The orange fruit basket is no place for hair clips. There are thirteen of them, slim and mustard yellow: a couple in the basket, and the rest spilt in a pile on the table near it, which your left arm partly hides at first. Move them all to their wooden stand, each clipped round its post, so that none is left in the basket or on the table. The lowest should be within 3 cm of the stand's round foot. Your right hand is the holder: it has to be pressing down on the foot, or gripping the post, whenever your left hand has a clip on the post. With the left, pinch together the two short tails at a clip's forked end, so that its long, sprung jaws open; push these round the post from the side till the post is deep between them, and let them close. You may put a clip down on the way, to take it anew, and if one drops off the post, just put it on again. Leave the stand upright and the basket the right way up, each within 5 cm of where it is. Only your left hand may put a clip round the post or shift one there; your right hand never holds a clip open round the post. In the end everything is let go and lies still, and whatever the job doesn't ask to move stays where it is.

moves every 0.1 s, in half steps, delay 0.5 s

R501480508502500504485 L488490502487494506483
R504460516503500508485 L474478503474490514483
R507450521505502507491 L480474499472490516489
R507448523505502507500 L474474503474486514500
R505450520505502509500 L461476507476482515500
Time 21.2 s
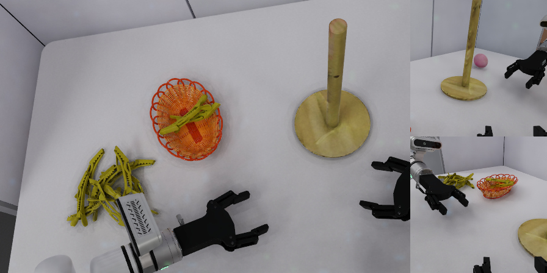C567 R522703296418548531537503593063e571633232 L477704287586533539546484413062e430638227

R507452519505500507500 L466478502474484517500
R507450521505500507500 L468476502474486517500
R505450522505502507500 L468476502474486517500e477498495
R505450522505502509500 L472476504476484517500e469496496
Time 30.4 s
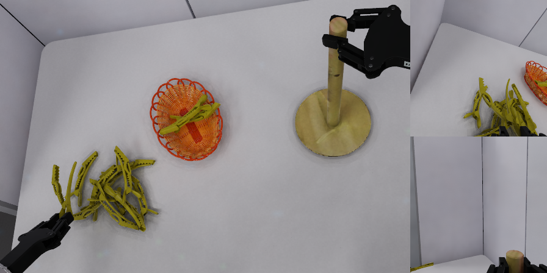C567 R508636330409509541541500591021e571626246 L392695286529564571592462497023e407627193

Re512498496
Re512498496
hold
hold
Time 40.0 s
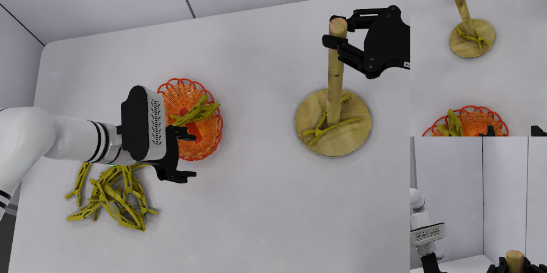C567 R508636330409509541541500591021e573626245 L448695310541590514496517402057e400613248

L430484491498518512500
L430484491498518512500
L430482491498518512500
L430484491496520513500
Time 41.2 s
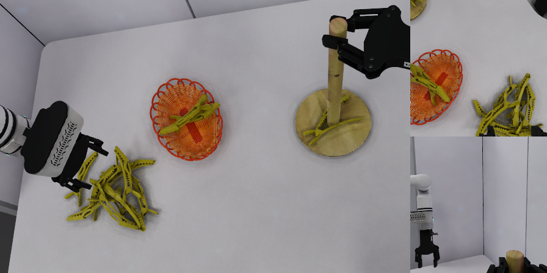C567 R508636330409509541541500591021e573626245 L409686304519598499454508412057e394597253

L475494497499506504500
L479496497499504504500
L483496496499504504500
L485498496
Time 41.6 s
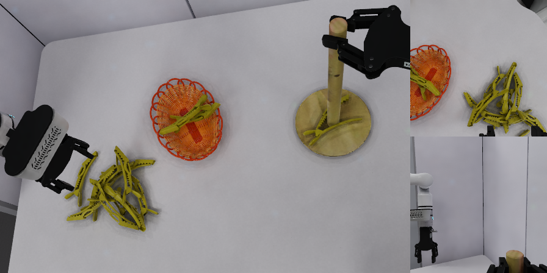C567 R508636330409509541541500591021e573626245 L402685303516599496448505415057e395595255

L486498498498504502500
L484496498
L490496499
L494498499
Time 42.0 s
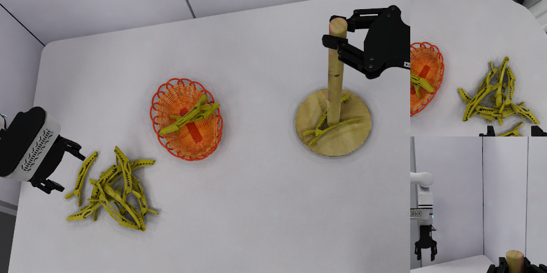C567 R508636330409509541541500591021e573626245 L398684303513599495444503417057e395594255

hold
hold
hold
L505522493
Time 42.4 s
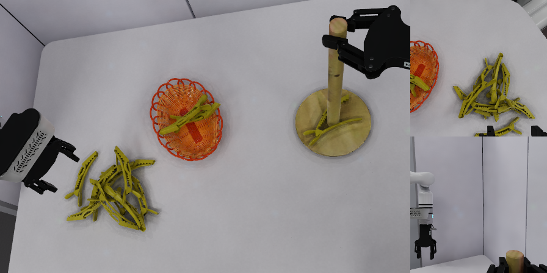C567 R508636330409509541541500591021e573626245 L396683302512599494442502419057e395593256

L514546486498502500500
L520558481
L522556483
L516554486498500500500
L513552488
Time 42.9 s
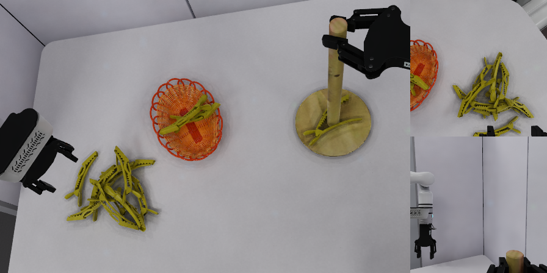C567 R508636330409509541541500591021e573626245 L396684302512599494442502418057e396594256

L511542493
L510532497
L501526496
L502522498
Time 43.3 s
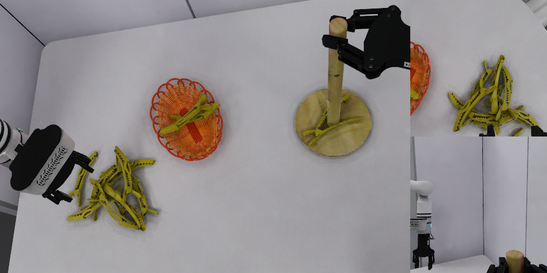C567 R508636330409509541541500591021e573626245 L399694299512599493442501419057e397599255

L504518499
L504514499
L502508500498500500460
L500506500498500500460
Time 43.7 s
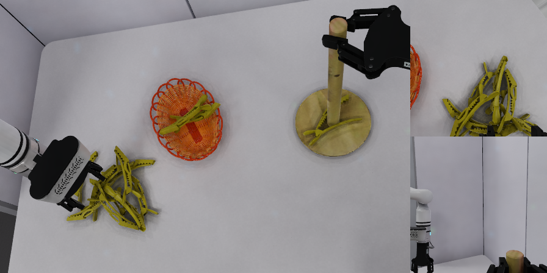C567 R508636330409509541541500591021e573626245 L400701298512599492442500419057e399603255

L502502500500500500466
L502502500500500500484
L500502500500500500488
L500500500500500500488
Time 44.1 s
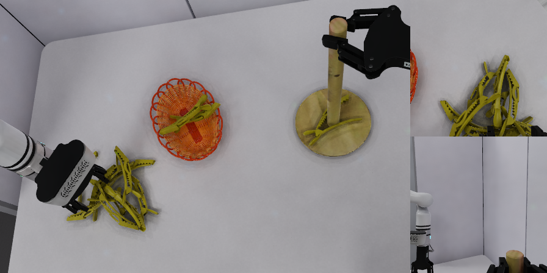C567 R508636330409509541541500591021e573626245 L401705298512599492442500419051e401604256

L502492500500500500488
L500484500
L496466499
L498452498
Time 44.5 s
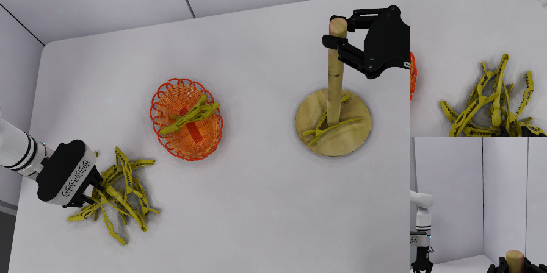C567 R508636330409509541541500591021e573626245 L401705298512599491442500419023e402604256

L496446501
L496448499
L496470499
L496490499
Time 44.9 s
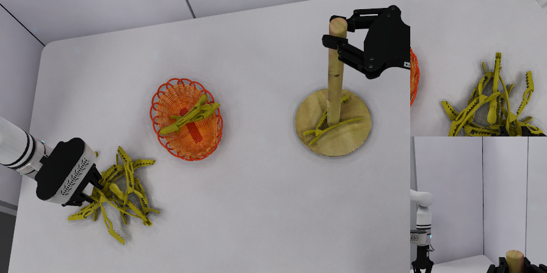C567 R508636330409509541541500591021e573626245 L401703298511599491442500419023e400603256

hold
hold
hold
L527490505
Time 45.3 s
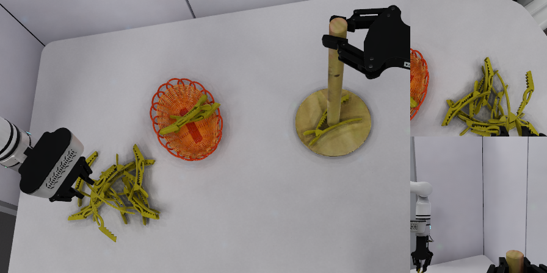C567 R508636330409509541541500591021e573626245 L401694298511599491442500419023e396600254

L554482511
L567486516
L566494514
L568500513501494496490
L569504515503488494490
L569510515505480493490
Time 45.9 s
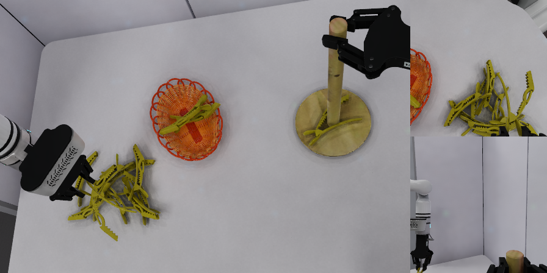C567 R508636330409509541541500591021e573626245 L404691298512599491443499418023e396599254

L569512515505474491490
L566514514505472489490
L566516514505472489490
L568518513505472489490
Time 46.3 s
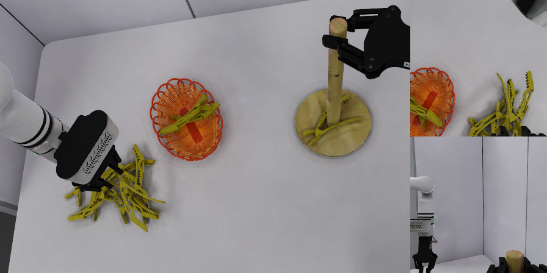C567 R508636330409509541541500591021e573626245 L418690301513599492446501416023e398600256

L568518513502472488490e521540489
L568520513502474488490e525542489
L568524511502472488490
L570522513502472486490
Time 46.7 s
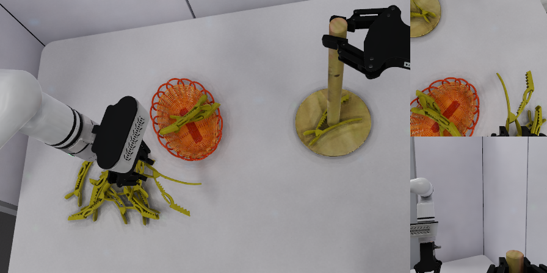C567 R508636330409509541541500591021e573626245 L432692305521598499464507407023e400605255

L569520515500474486490
L568520513500474484490
L567520516500472484490
L566522514500472484490
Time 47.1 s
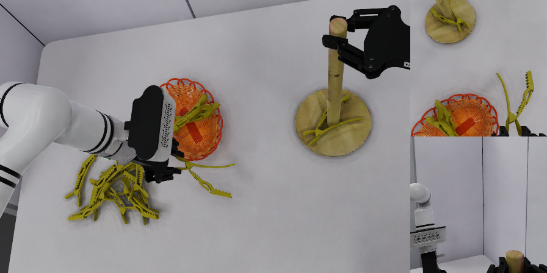C567 R508636330409509541541500591021e573626245 L444695308527596506484511402023e403611253

L569520515500474484490
L567520516498474484490
L569518519498474482490
L569514521498474482490
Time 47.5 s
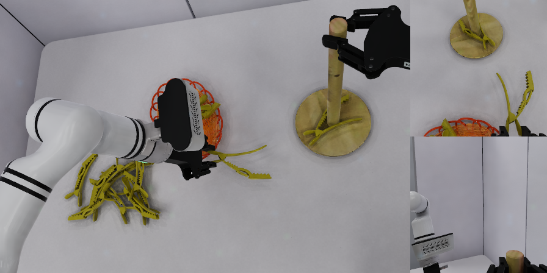C567 R508636330409509541541500591021e573626245 L460700311536592514509512401023e409618251

L569510521496474482490
L568506525498486488490
L568502527
L562496528
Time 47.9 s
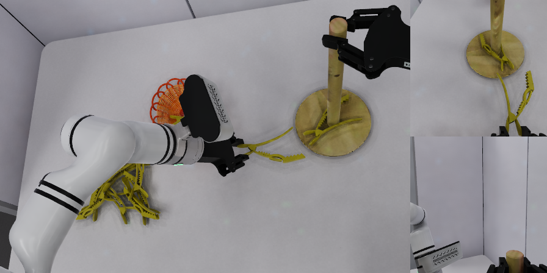C567 R508636330409509541541500591021e573626245 L473704315543588521530508405023e416623249

L556496525
L541498519
L536498513
L526498511
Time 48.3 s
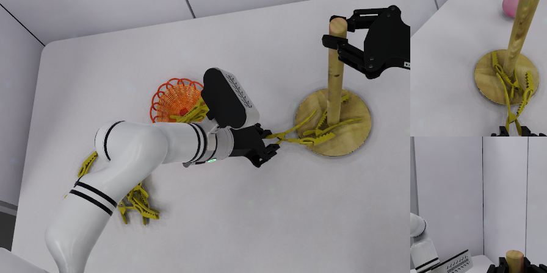C567 R508636330409509541541500591021e573626245 L486706320548584526544503410023e424626250

L519498508
L511500505500500500514
L506500501500500500514
L502500500500500500511
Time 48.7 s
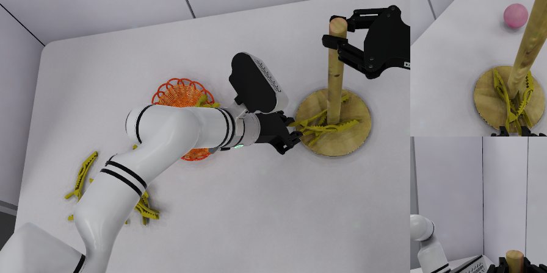C567 R508636330409509541541500591021e573626245 L495706324548584526544503410023e432624256

hold
hold
hold
hold
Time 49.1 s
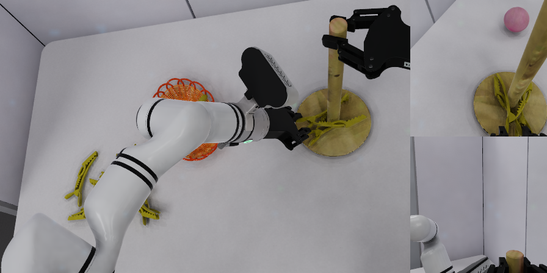C567 R508636330409509541541500591021e573626245 L498706326548584526544503410025e435623258

L491490495500500500509
L481482490500500500509
L462474485500500502506
L451468480e438498486
L466482488e457494494
L482496500
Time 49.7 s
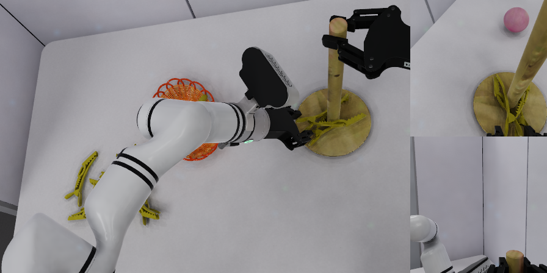C567 R508636330409509541541500591021e573626245 L498705325548584526544503410037e434623257

hold
hold
hold
L476498485495486505512
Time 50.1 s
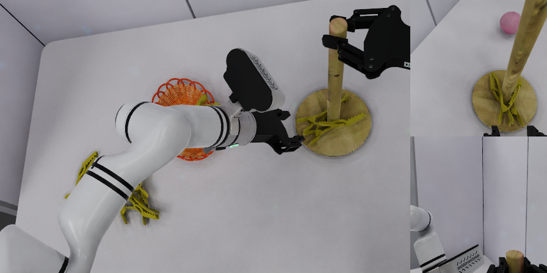C567 R508636330409509541541500591021e573626245 L493699322548584526544503410044e427623255

L450496470492472513512
L433500464492470517508
L433498466492468517500
L433498466492466517500
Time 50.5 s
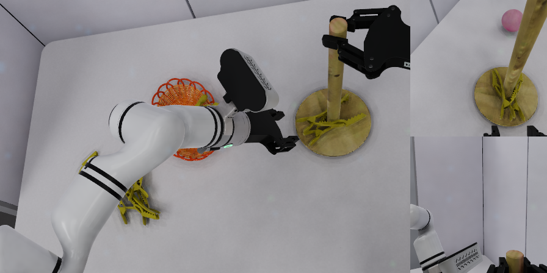C567 R508636330409509541541500591021e573626245 L491699322547584526544503410045e424623254

L437496466494468517500
L437498464496468517500
L439496464496468515500
L441496463498466514500
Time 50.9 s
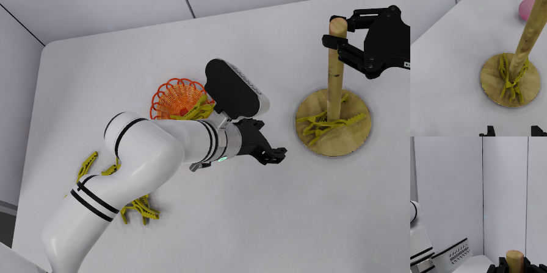C567 R508636330409509541541500591021e573626245 L483698316535589529561502421056e420625251

L441496463500466514500
L443496463500466514500
L439496464502466514500
L441494463504466514500e491500493
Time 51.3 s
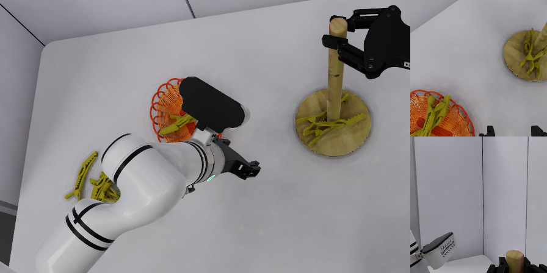C567 R508636330409509541541500591021e573626245 L469697309517593532579507439057e419627246

L439496464504464514500e488494500
L436492470506468515500
L437492468506466515500
L467496476503480510500
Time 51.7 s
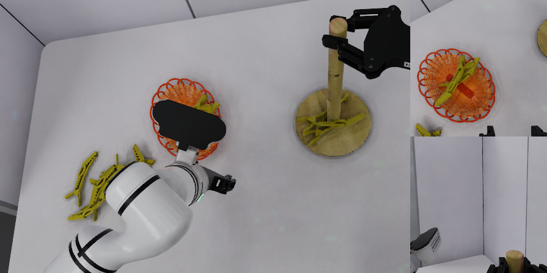C567 R508636330409509541541500591021e573626245 L457696302499594534591516461057e419630241

L473496481505484507500e487490510
L465496478507480507500e481486512
L457494481505482509500
L477496491503490506500
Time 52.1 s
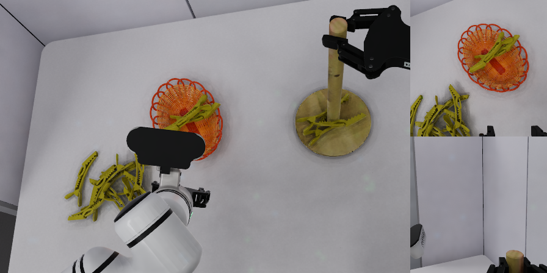C567 R508636330409509541541500591021e573626245 L444694295480592535596526487057e418630239

L483498490502492504500
L481498490505488505500e488486518
L480498488503488506500e487480526
L481494496503494506500
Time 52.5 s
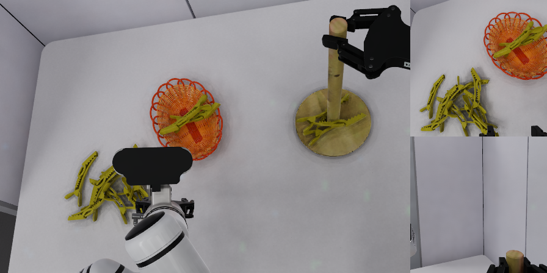C567 R508636330409509541541500591021e573626245 L437694290470589535595531502057e416630239

L483496494502494504500
L487498494502494504500
L487498494502494504500e489482524
L489500491502494502500e488476530
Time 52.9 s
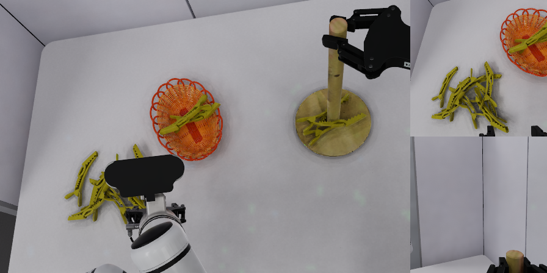C567 R508636330409509541541500591021e573626245 L434694287465587534593534511057e416629240

L486496500
L494498503
hold
hold
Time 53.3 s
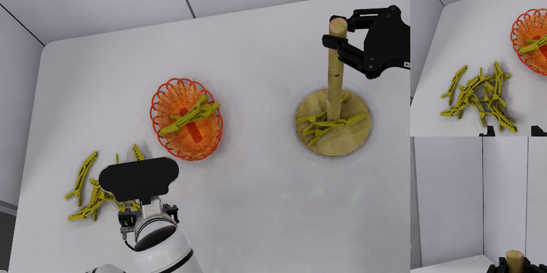C567 R508636330409509541541500591021e573626245 L431693286461586534592536516057e415628242

hold
hold
L490516515
L480534531
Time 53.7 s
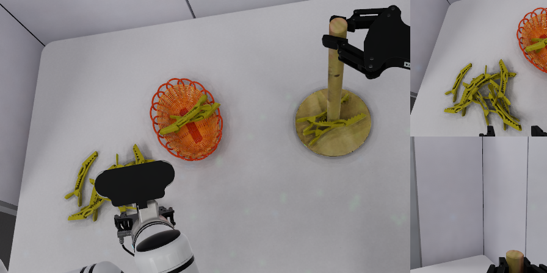C567 R508636330409509541541500591021e573626245 L429693285459585534591537518057e413625245

L472540536
L474540534e485476522
L476540529502498500500e487474526
L476534531
L481528521
L487524512
L489520507e498484516
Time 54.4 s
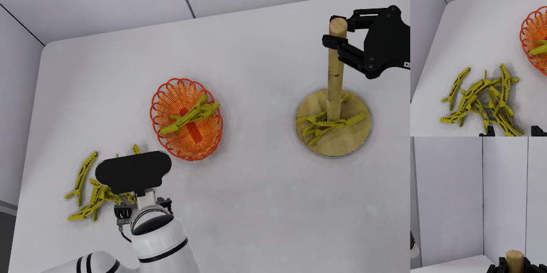C567 R508636330409509541541500591021e573626245 L426700291460585534591537517057e411624245

L491518505e497482521
L491510511
L493510509
L496508502500500500460
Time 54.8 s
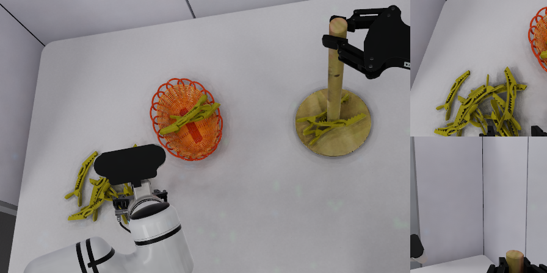C567 R508636330409509541541500591021e573626245 L422706296460585534591536518057e410621248

L498504500500500500460e500486514
L500502500500500500466e500486516
L499496504500500500484
L498498502500500500488
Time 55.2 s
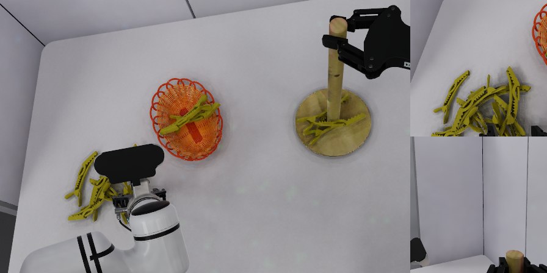C567 R508636330409509541541500591021e573626245 L420710298459585534591536518057e409619250

L498500500500500500488
L500492500500500500488
L500484500
L498462500
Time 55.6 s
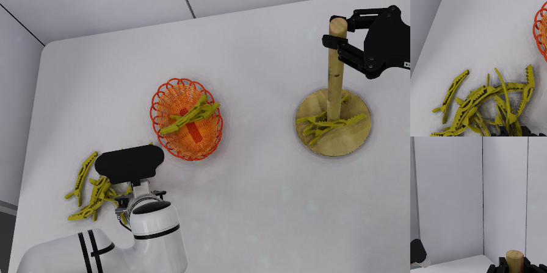C567 R508636330409509541541500591021e573626245 L420711298460585534591536518023e410618252

L498442500
L496434502
L496436502
L496462502
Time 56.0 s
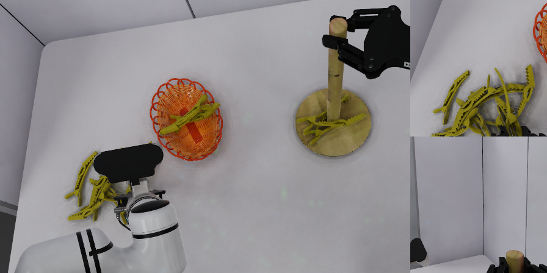C567 R508636330409509541541500591021e573626245 L420710298460585534592536518023e409617252

L496488501
hold
hold
hold
